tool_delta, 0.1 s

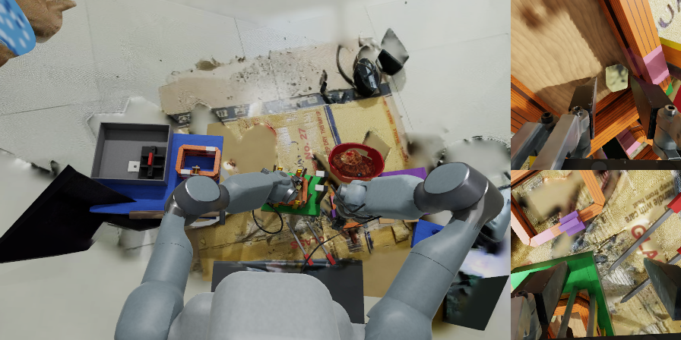R 301 1363 296, -2 100 3, -29 3 -96, 68. L 180 1459 433, 32 91 26, 52 -40 75, 29. Camera 1518, 1 95 33, 100 -1 0

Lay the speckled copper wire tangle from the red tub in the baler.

R520478490503497527505 L499503493500500500501
